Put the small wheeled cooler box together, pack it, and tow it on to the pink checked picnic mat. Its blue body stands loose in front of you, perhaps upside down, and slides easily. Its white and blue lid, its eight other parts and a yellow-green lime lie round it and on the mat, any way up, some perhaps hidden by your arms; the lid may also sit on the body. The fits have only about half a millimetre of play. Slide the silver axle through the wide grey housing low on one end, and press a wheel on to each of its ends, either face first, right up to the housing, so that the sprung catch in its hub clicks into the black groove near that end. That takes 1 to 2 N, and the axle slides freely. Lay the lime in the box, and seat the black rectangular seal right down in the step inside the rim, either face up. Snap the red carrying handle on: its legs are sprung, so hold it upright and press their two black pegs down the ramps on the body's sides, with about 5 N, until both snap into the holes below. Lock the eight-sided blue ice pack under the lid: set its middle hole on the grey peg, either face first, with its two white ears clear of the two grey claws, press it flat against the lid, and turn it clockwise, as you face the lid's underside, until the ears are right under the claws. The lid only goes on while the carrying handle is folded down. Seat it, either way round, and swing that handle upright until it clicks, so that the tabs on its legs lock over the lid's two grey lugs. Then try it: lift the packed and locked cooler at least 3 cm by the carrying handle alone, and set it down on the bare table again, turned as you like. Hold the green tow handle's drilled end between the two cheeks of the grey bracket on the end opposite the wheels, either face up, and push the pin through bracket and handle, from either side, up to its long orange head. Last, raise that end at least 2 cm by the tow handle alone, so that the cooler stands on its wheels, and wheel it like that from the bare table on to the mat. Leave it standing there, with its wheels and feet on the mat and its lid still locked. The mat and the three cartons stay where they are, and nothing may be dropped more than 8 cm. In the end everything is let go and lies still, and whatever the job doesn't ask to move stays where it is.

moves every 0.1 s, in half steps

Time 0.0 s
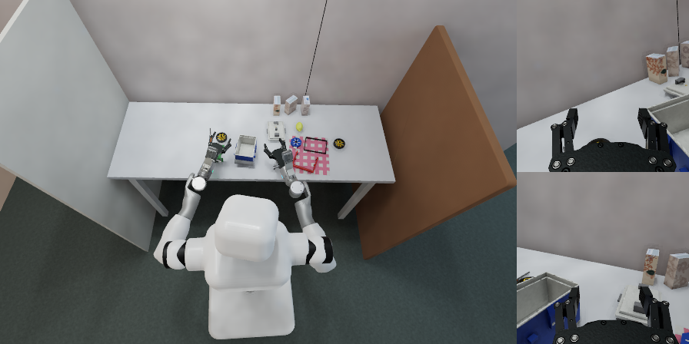C562 R523780437461491592592496538073e574794299 L462776441535489593591525468072e411790306

R527494489487504496500 L497496482486496500500
R553486480473508495500 L492492467471492499500
R566474474470510493500 L490480457467492500500
R564474472472510493500 L490482455467492500500
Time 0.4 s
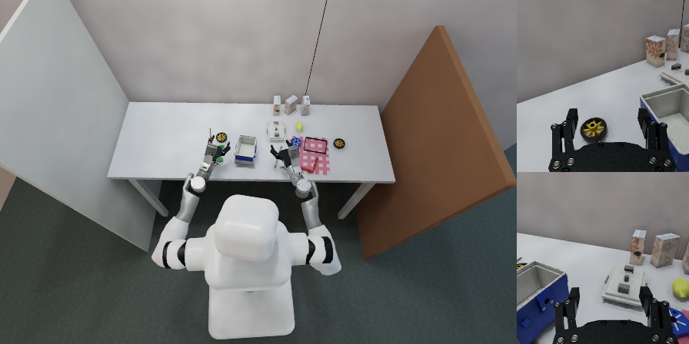C562 R533779433466511594594499534073e578792297 L460776435530509595593519468072e410790304

R566474472472512491500 L492478457469492499500
R566474474470512491500 L492482457467492500500
R564470474470510493500 L493478459469492499500
R567468478472510493500 L493472461471492499500
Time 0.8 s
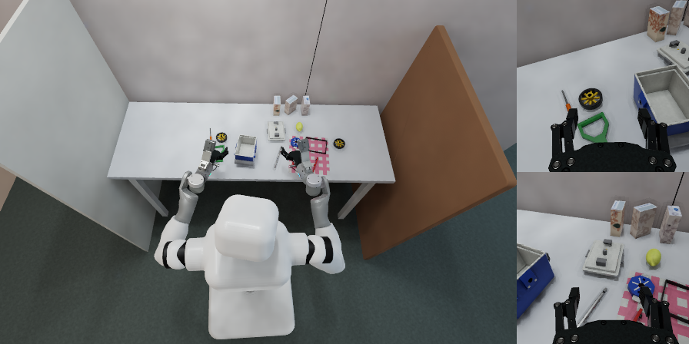C562 R546777428474535590596502527073e583790299 L458775426524534591595512470072e412790306

R567468478474510492500 L493474461469492497500
R567468478472512493500 L493472461469490497500
R562468481474510492500 L496472466473492497500
R556472486480508489500 L485486464470492505500e400422565
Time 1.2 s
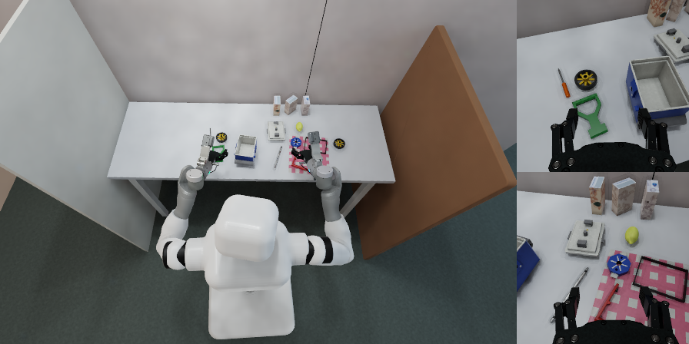C562 R557772423481553583598503520073e592783307 L458771420522548585596503473072e411787313

R552486487480508489500e600412517 L483490462469492508500e423430560
R535492492488506492500e568436506 L483492471477494506500e437438546
R528490497493504493500 L485492474479494506500e450446539
R519498493489502498500 L487490482485496507500
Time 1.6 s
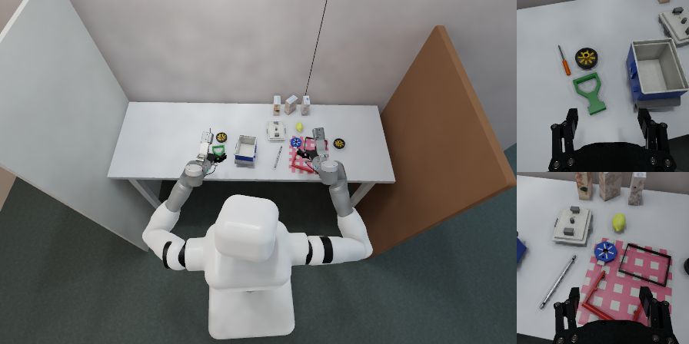C562 R563770421486561578599501517073e604772309 L456771414518561577597501476072e400778321

R524492496491504497500e531460505 L492488491492498503500
R524492496493504497500e538452499 L495492493494498501500e460454515
R520494496493504497500 L497496492494498501500e446438514
R518496497493504497500 L491494495494498503500
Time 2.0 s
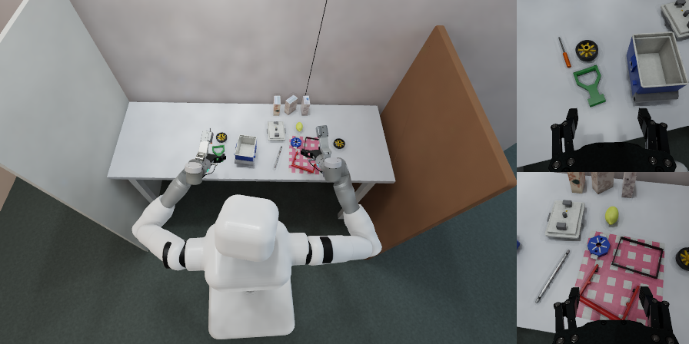C562 R567769419489566575599501515073e610764309 L456770412517566574597500477072e393769324

R516496497493502497500e534446496 L493494493494498501500
R515496495493502497500e541434493 L495494493494496501500e462440513
R514498498 L495496497e471452509
R506500501 L494494503
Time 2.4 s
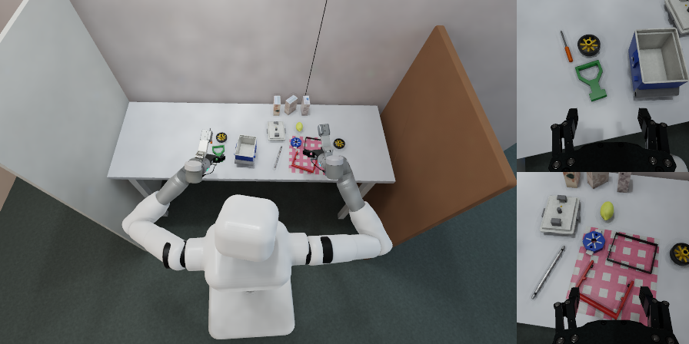C562 R569768419490568572599500514073e615756309 L455769411515568572598500479072e388761326

R500502502
hold
hold
hold
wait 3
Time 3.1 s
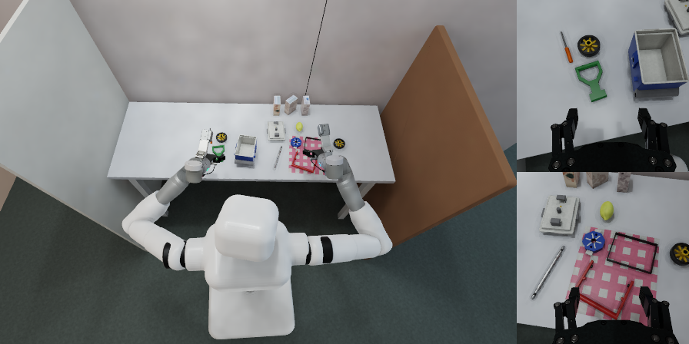C562 R569769419490568572599500513073e615756309 L455769411515568572598500479072e388761326

R470506501500486500460
R440512503500472502460
R449512499500478502466e511478502
R451510501500478502484e519460503
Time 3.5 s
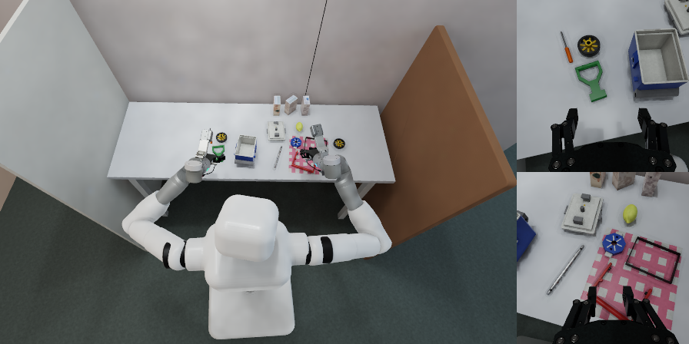C562 R560770419479568571596501528030e615756311 L455769411515568572598500479072e388761326

R441512502500470498494
R453512500498478500500
R453510500500478502500e506474513
R438512503502470502500e507468519
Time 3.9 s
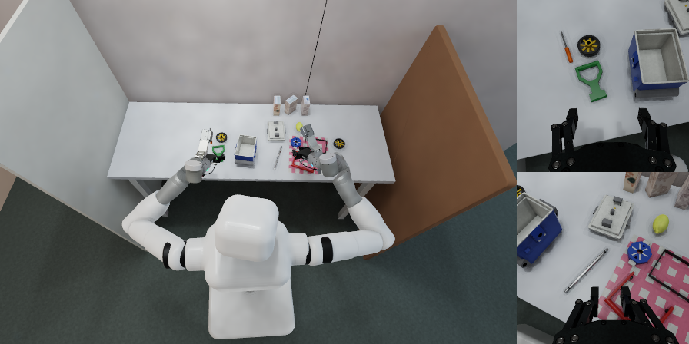C562 R549772420466567566589501545027e616752313 L455769411515568572598500479072e388761326

R457512499500478498500
R453510500498478500500
R438512503500470502500
R451512501500478502500e498484525
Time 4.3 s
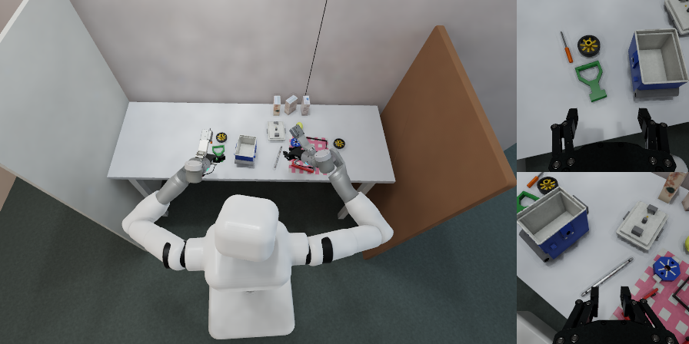C562 R538775420454566559579501561027e615751318 L455769411515568572598500479072e388761326

R452510503500480500500e497482527
R441512502500472498500
R449508501500478502500
R452508503500478502500
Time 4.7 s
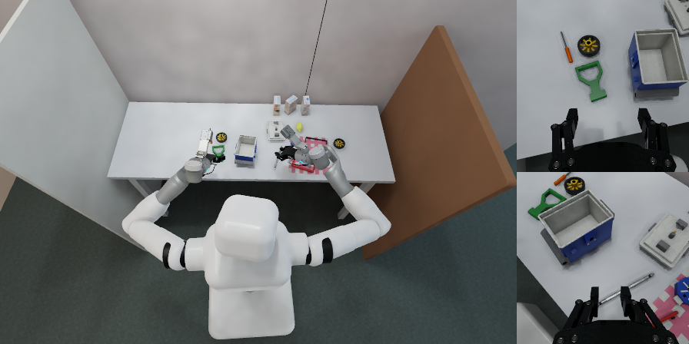C562 R528777421445566551569500573027e613749324 L455769411515568572598500479072e388761326

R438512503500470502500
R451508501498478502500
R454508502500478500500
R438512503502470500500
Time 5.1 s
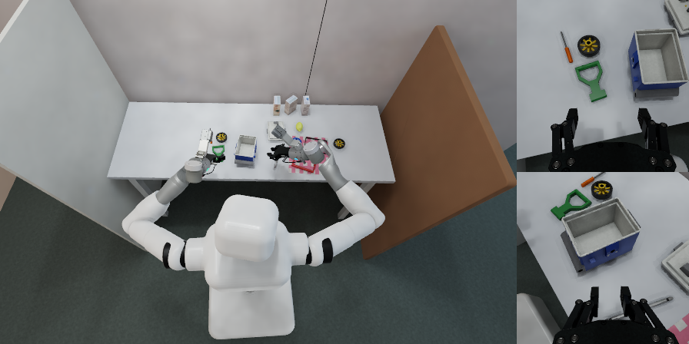C562 R517779421437566541554500584027e609749332 L455769411515568572598500479072e388761326

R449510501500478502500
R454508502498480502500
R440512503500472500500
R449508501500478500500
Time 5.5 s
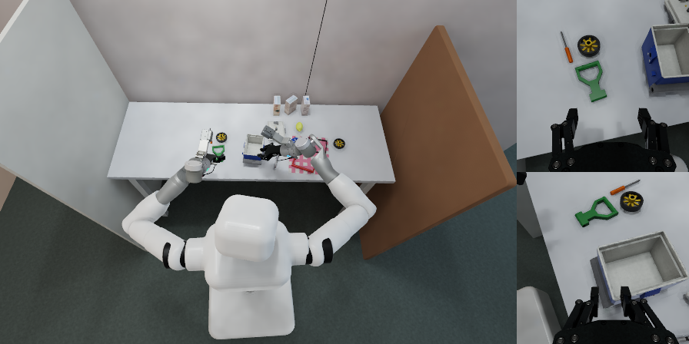C562 R506781421430565529538500592027e602750340 L455769411515568572598500479072e388761326

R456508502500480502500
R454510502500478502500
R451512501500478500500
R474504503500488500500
